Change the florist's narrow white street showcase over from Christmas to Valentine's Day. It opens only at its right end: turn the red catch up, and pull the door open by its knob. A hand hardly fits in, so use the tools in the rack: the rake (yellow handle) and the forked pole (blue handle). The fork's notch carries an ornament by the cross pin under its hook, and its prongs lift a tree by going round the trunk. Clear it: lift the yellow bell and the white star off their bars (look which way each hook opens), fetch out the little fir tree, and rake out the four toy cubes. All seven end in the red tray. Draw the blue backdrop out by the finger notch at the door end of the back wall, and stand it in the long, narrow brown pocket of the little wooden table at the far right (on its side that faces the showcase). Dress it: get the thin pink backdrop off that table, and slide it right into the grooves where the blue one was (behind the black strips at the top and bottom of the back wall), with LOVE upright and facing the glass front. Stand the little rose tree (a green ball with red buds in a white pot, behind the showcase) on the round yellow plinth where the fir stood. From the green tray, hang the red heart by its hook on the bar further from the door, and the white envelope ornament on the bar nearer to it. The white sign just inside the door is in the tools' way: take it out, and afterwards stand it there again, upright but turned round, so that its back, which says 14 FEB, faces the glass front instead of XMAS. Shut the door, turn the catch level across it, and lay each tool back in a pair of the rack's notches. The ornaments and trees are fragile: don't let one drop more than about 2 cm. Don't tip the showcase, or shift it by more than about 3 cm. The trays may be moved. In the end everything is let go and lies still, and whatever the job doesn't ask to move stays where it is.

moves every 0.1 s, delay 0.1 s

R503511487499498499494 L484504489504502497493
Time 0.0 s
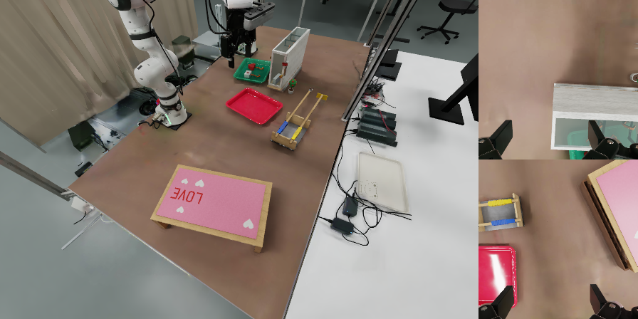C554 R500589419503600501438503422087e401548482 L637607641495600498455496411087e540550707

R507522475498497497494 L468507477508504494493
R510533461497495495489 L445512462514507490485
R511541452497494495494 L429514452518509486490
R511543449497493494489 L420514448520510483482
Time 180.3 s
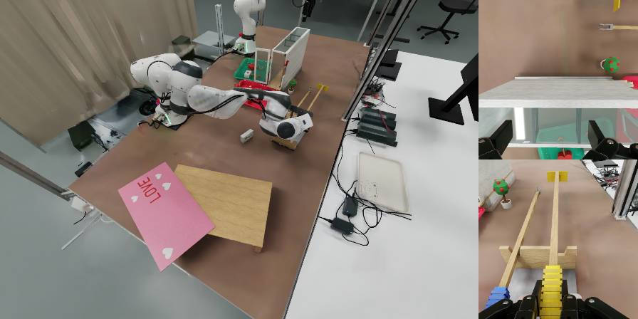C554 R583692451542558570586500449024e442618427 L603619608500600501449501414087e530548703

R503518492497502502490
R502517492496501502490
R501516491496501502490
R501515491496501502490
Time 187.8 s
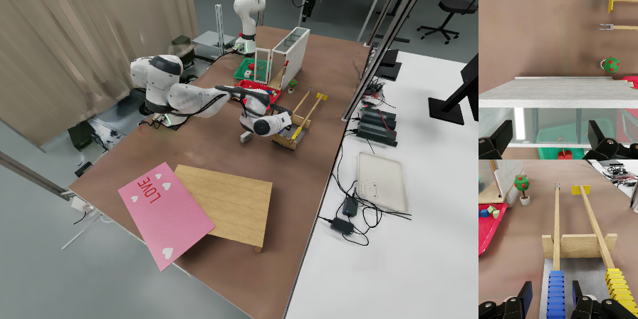C554 R561695458544557569584500446050e424609418 L603619608500600501449501414087e530548703

R517528517
R513518510
R509511504
R506506500
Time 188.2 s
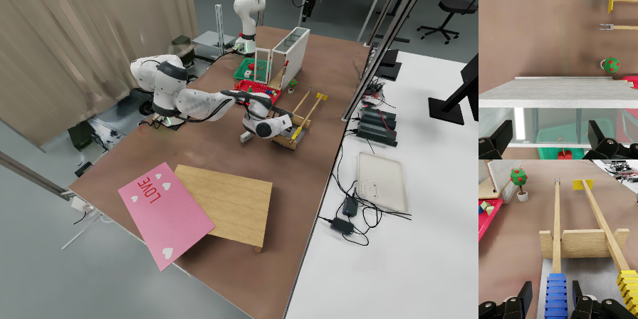C554 R565703463545556569584500446050e429614419 L603619608500600501449501414087e530548703

R504504499
R503504500
R502504501
R501503502499499501460
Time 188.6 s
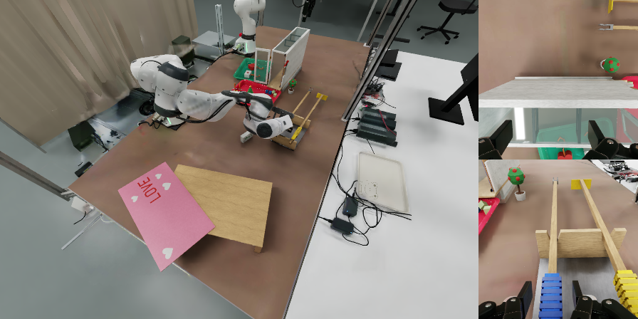C554 R566703463545557569584499446050e429615419 L603619608500600501449501414087e530548703

R500502502500499501460
R499501501500500501460
R499500500501500501462
R498499500501500501472
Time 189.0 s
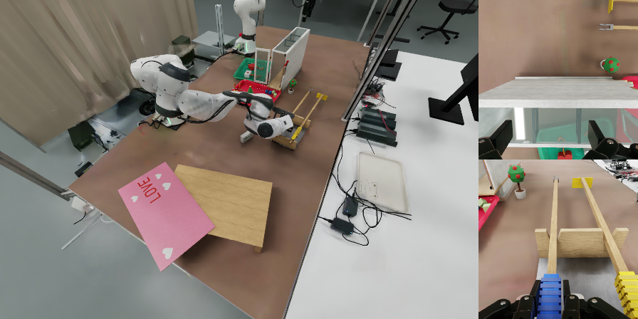C554 R566704463545557569584499446024e430615419 L603619608500600501449501414087e530548703

R498499499501500501476
R498499499501500501476
R498499499501500501476
hold
hold
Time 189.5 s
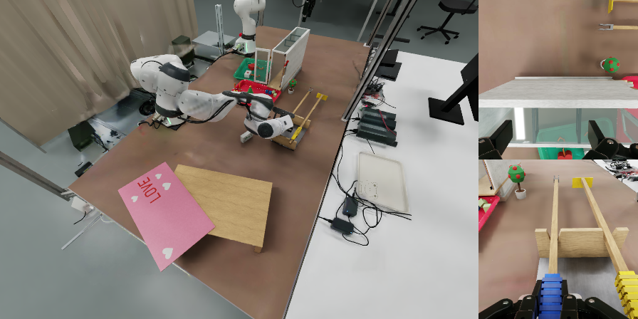C554 R566704463544557569584499446024e430615419 L603619608500600501449501414087e530548703

hold
hold
R498486500
R497473501501500501490
R495459500
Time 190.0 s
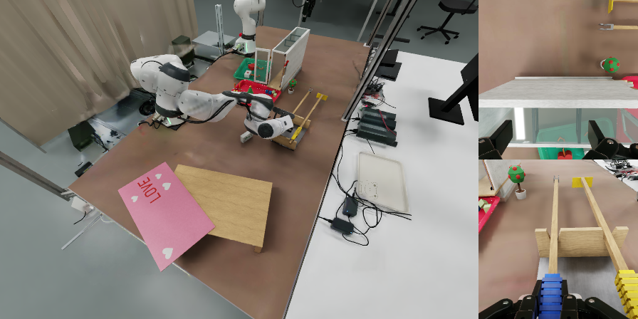C554 R566704463544557569584501446024e430615419 L603619608500600501449501414087e530548703

R494447500501500502490
R482447482499499501490
R469453466498499500490
R458466445497495500490
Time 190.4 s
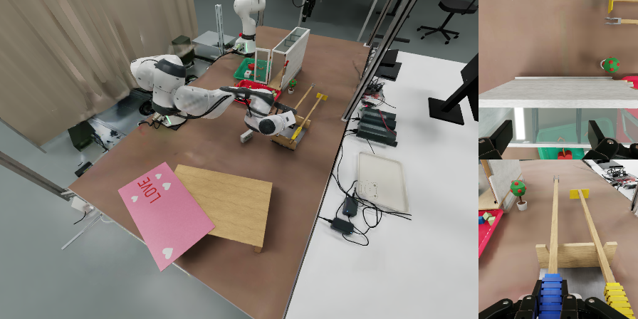C554 R566693460544556570584502446024e427611418 L603619608500600501449501414087e530548703

R452477433497492500490
R452491428496486499490
R458501427496482498490
R467527456497484498490
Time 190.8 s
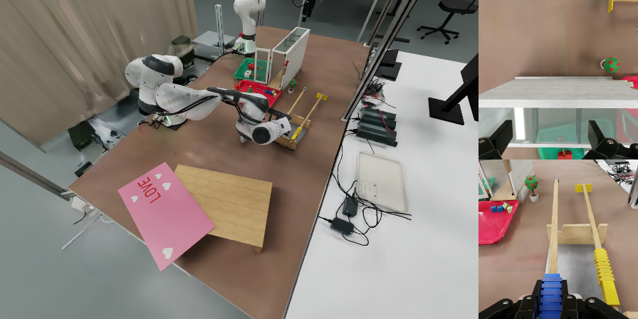C554 R551688439536559572588503453024e418607416 L603619608500600501449501414087e530548703

R477549486498487497490
R495551523499491496490
R509544548500494496490
R519525551500496495490
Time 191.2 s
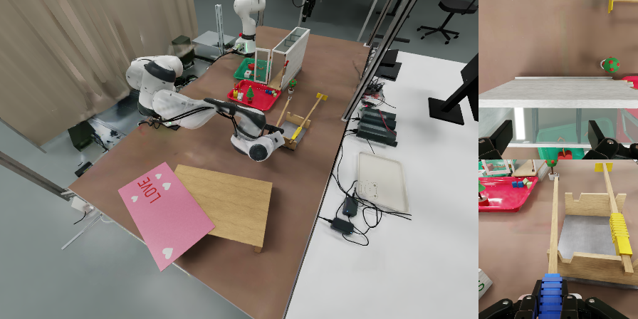C554 R542701432527560575593504463024e418612414 L603619608500600501449501414087e530548703

R520514547498497496490
R517507537498498496490
R515506532498499497490
R513506528498499497490
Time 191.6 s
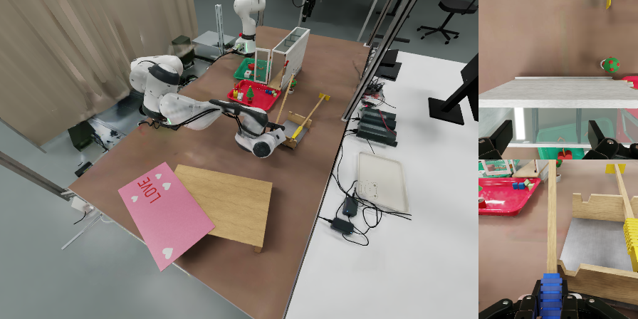C554 R545703441527559576594503465024e420614415 L603619608500600501449501414087e530548703

R511506526498500498490
R510506523
R509507520
R508507519
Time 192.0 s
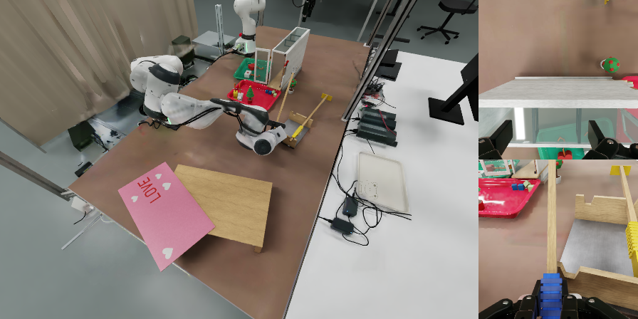C554 R546703443527559576594502465024e421614415 L603619608500600501449501414087e530548703

R507507518
R507507518
R507507518
R507507518
R507507518
R507507518
R507507518
R507507517
R507507517
R507507517
R500500500500500500490
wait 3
R500492499
R499485498
R499478497
R499470497
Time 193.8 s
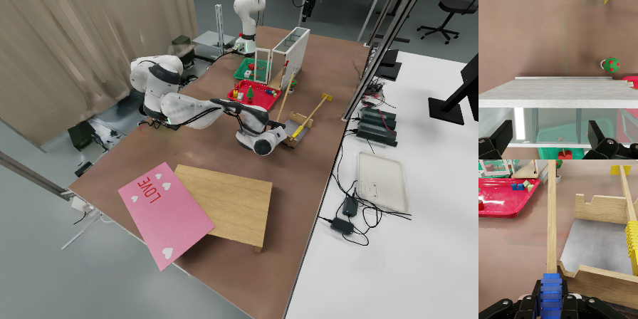C554 R546703443527559576594502465024e421613415 L603619608500600501449501414087e530548703

R499464499
R500459501499501500490
R508456510495504502490
R515456519490507503490
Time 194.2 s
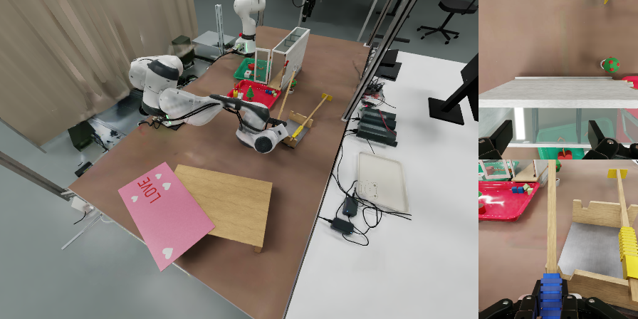C554 R547696441528561574593502464024e421608417 L603619608500600501449501414087e530548703

R522460529485510505490
R527466536481512507490
R528479539479512509490
R528490539478511510490
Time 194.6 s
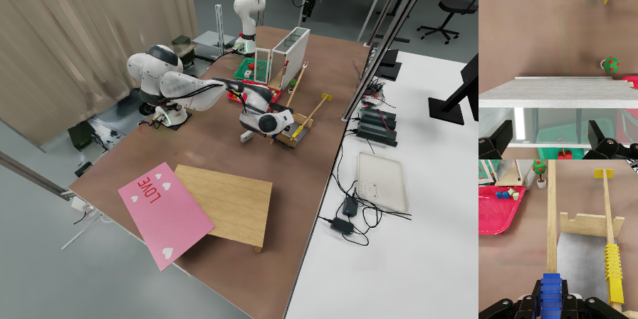C554 R555686449531571564589502454024e424597423 L603619608500600501449501414087e530548703

R526503534479511510490
R525510529480510509490
R524514525482510508490
R524515522483510508490
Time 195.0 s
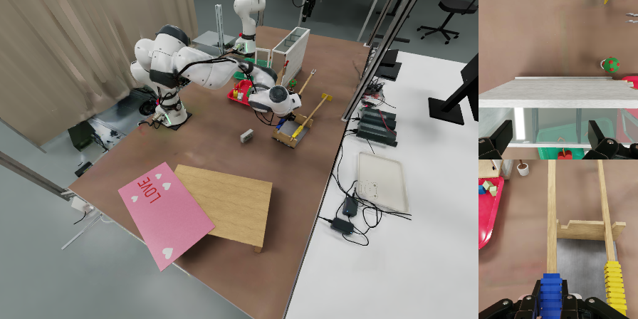C554 R563688460528582549585503447024e434588433 L603619608500600501449501414087e530548703

R521516516487508505490
R518516510490506502490
R513514504493503500490
R508513499496502499490
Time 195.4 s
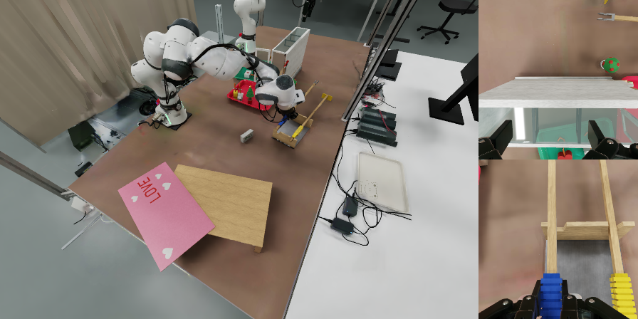C554 R567694467525589538581502442024e442586442 L603619608500600501449501414087e530548703

R506509498497502499490
R507507500
R508505503
R509503505
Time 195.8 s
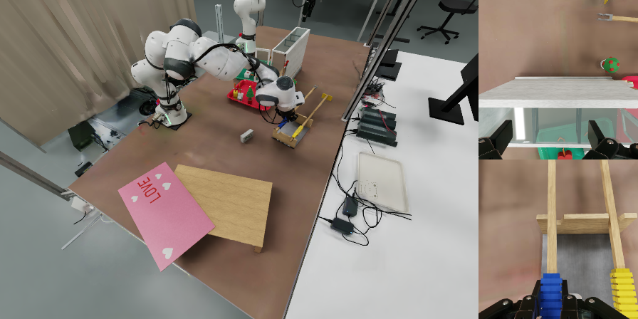C554 R567697466524591535581502441024e444587443 L603619608500600501449501414087e530548703

R509502505
R509501504
R508501504
R508501504
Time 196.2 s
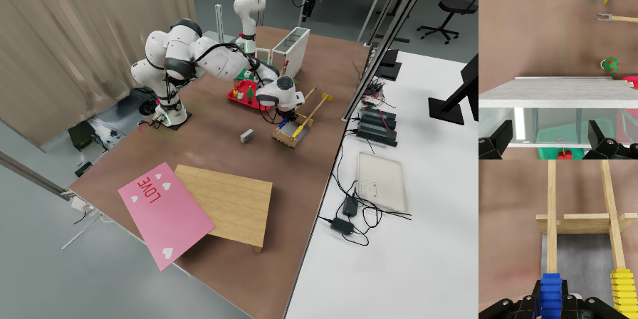C554 R568697466524591535580501441024e444587444 L603619608500600501449501414087e530548703

R506502504
R504502503
R502501502
hold
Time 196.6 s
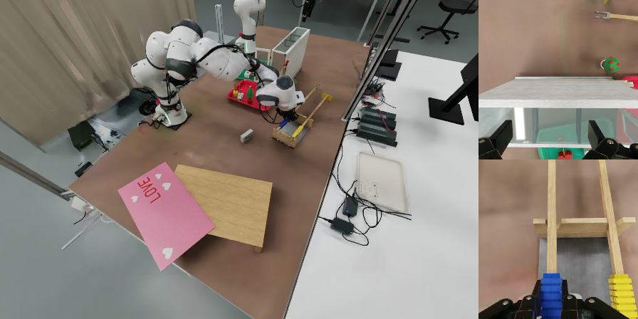C554 R569698467526590534580500440024e445587444 L603619608500600501449501414087e530548703

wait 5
R499504500500499500490
R499509499
R499514499501498499490
R500517499
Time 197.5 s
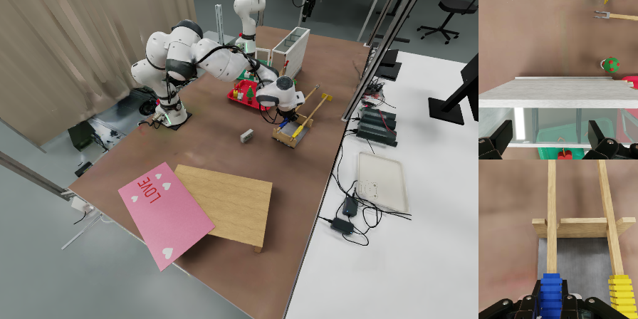C554 R569699467526590534580500440024e445589443 L603619608500600501449501414087e530548703

R501518499
R502518499
R502512499500499498490
R503507499500500499490
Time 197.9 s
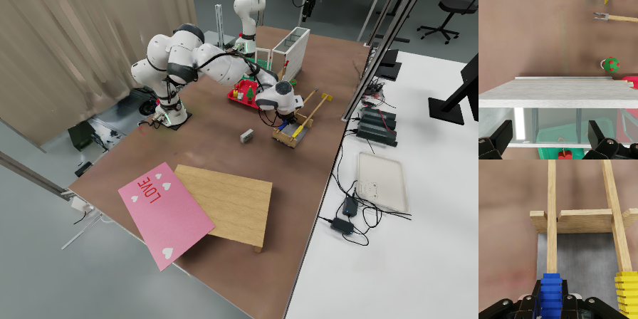C554 R569704467526590535580500439024e446591442 L603619608500600501449501414087e530548703

R502503500
hold
R502500500499499499524
R501500500500499499524
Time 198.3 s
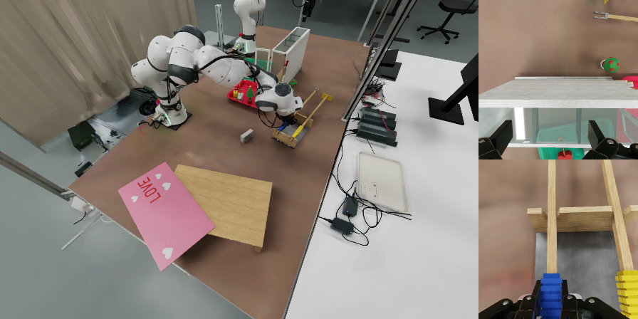C554 R569705466527590535579500439024e446592442 L603619608500600501449501414087e530548703

R501501500500499499524
R499501500500499500517
R498502500500499500507
R498502501
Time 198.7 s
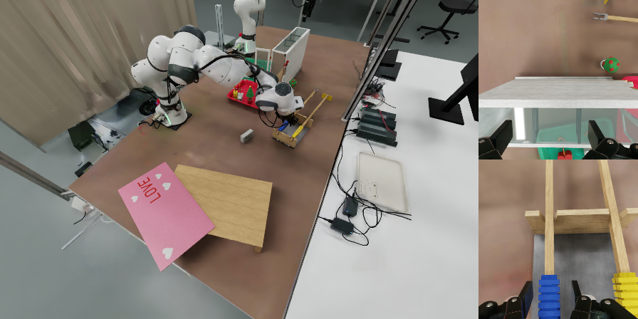C554 R570704466527590535579499439048e447592442 L603619608500600501449501414087e530548703

R498502501
R498502501
R498501501
hold
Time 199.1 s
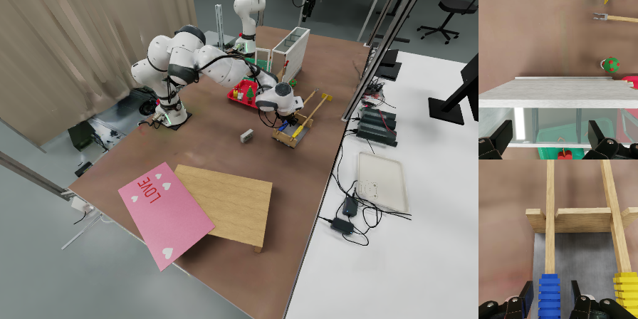C554 R570705466527590534580499440047e447592442 L603619608500600501449501414087e530548703

hold
hold
R496485499
R494470498
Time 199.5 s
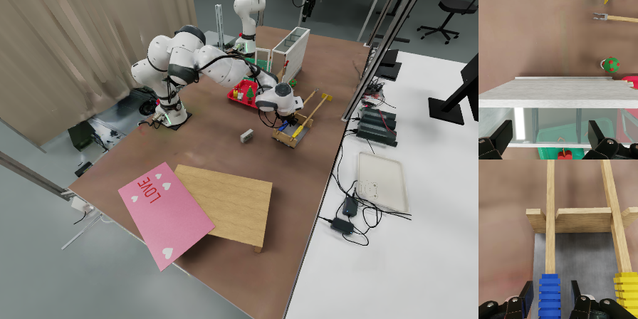C554 R570705466527590535580499440047e446591443 L603619608500600501449501414087e530548703

R486463491497500504486
R478461486493499507486
R465469481488499512468
R456477477484501515477
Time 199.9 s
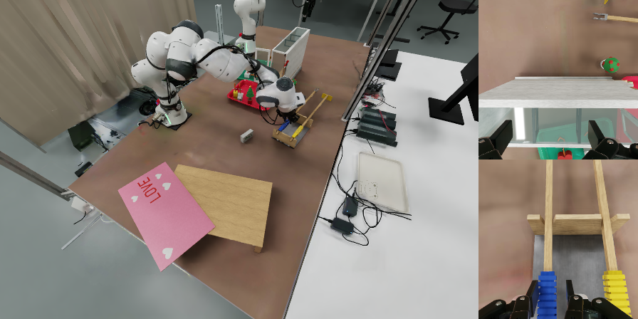C554 R569696464525592532581498441033e444586445 L603619608500600501449501414087e530548703

R453488475483502515467
R454495474483502515474
R461501479488502511484
R468504482491503508493
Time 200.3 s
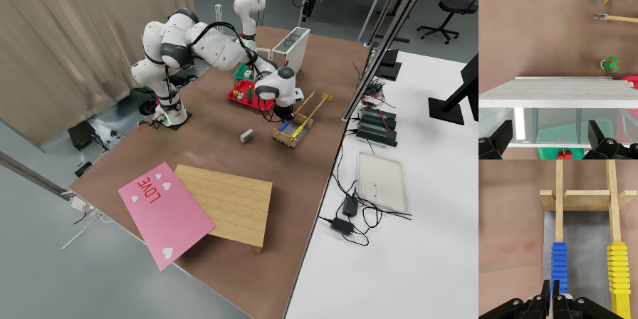C554 R560694458516597521581499442003e442579449 L603619608500600501449501414087e530548703

R475506486494503506500
R479506488495502504500
R484503492496502503500
R488500494496502503500
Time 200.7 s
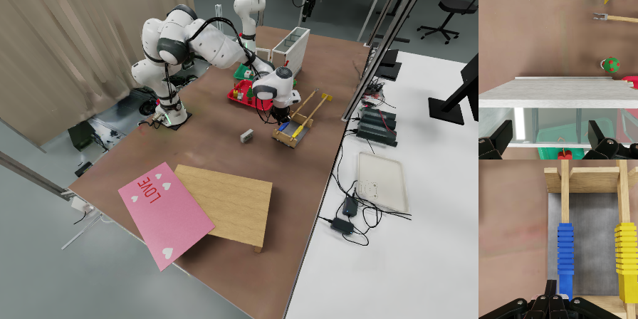C554 R555696455512598518581500441000e441577451 L603619608500600501449501414087e530548703

R490498495497502502500
R491498494497502502500
R491498495497502502500
R491498495497502502500
R492498496497502502500
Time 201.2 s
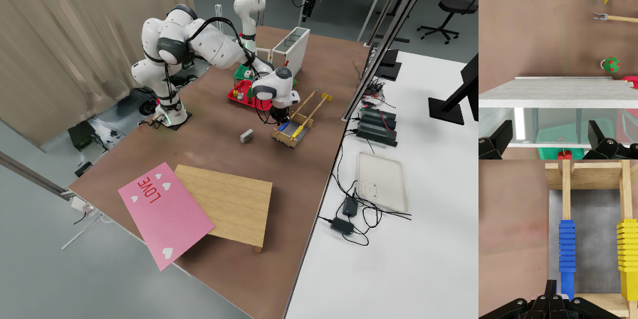C554 R554696455512598516581500441000e440576451 L603619608500600501449501414087e530548703

R494498497
R496499499
R497499500
hold
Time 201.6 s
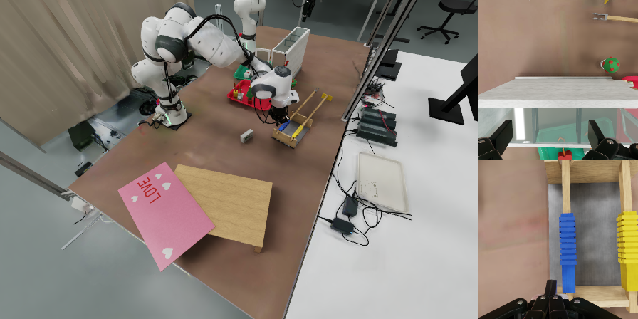C554 R553695454511598514580500440000e440575451 L603619608500600501449501414087e530548703

hold
hold
R501500502
R502500501
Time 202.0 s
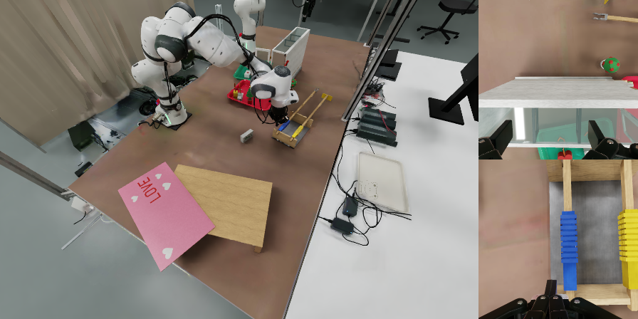C554 R552695454510599514580500440000e439575451 L603619608500600501449501414087e530548703

R502500501
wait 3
R502507500
R502513500
R503519499
R503523499
R502521495
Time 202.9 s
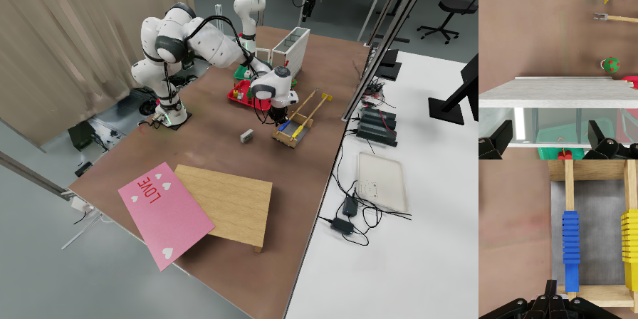C554 R551698454509599514580501440000e440576451 L603619608500600501449501414087e530548703

R502517491
R503511488
R503508486
R502506485
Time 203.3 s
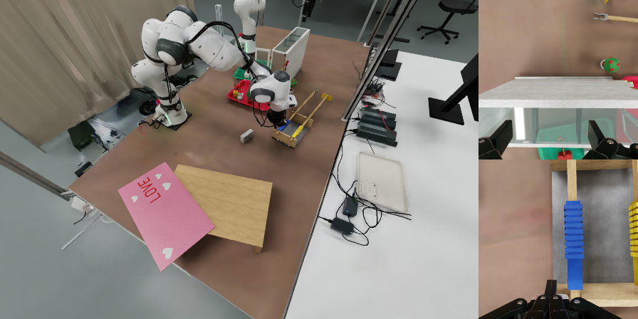C554 R550700452508599514580502440000e440577449 L603619608500600501449501414087e530548703

R499506482
R497506479
R496507477
R496507480
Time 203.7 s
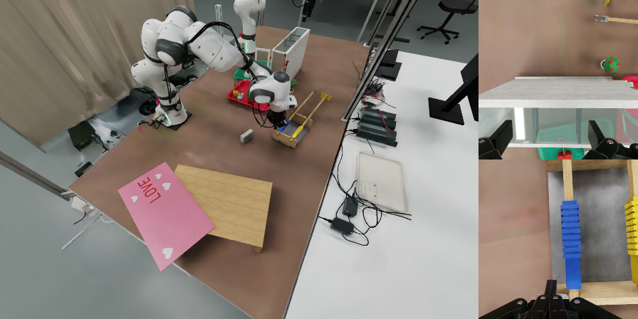C554 R550700451509599514579502439000e440577449 L603619608500600501449501414087e530548703

R496507483
R497507487
R497507489
R497508490
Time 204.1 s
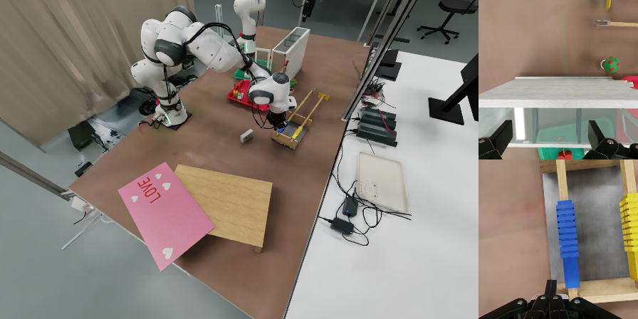C554 R550700449510599514579501438000e439577448 L603619608500600501449501414087e530548703

R497508490
R499503494
R501498500
R504484505
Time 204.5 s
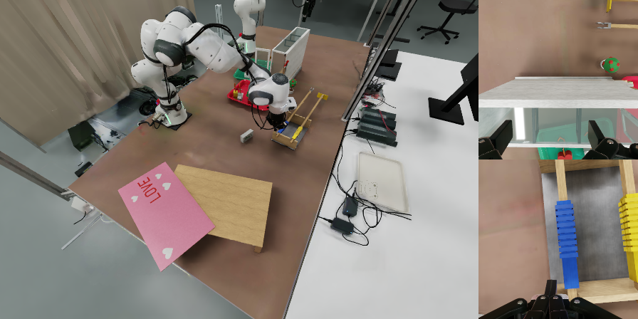C554 R550700447510598514580500440000e439577448 L603619608500600501449501414087e530548703

R506471509
R511468512508499494514
R515467516515498489510
R517475519523497484520
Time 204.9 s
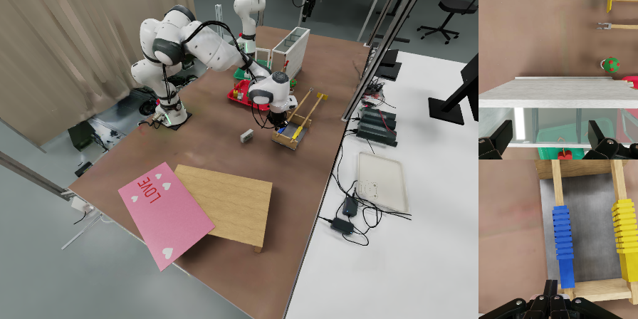C554 R551696448513598517580500440007e437577447 L603619608500600501449501414087e530548703

R519485519528496480511
R523494521531496478523
R527498523533497476514
R530498523532497477521
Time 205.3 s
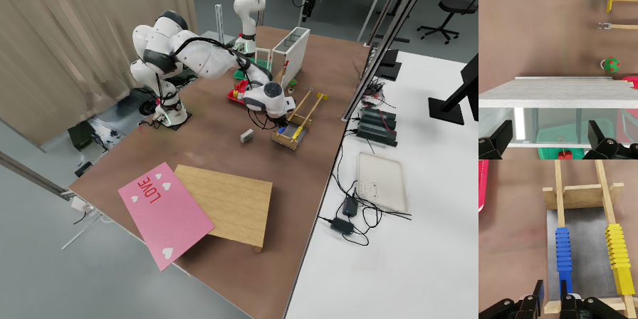C554 R553692449526588540582501443027e430581437 L603619608500600501449501414087e530548703

R531495523530498478512
R531491520525499481513
R531488517521500484508
R527489515515500488506
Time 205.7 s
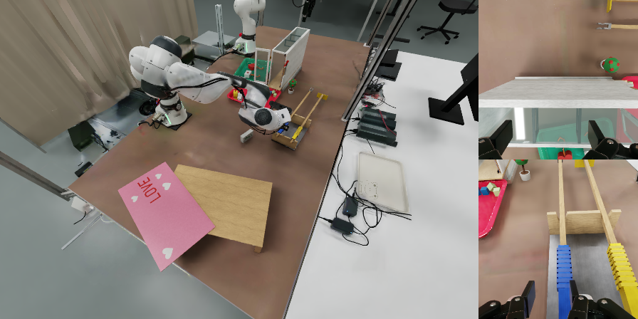C554 R556695452538569561584501446046e425595423 L603619608500600501449501414087e530548703

R524489513512500490500
R520491512508500493500
R517492510506500495500
R514491509505500497500
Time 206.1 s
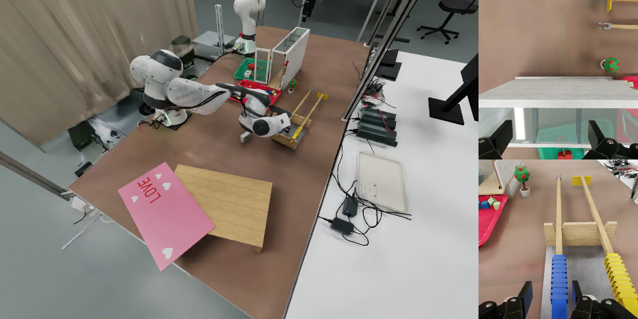C554 R559696454543561567584500446050e424604419 L603619608500600501449501414087e530548703

R513489508504500497500
R513488508503500498500
R512488508503500498500
R512488508503500498500
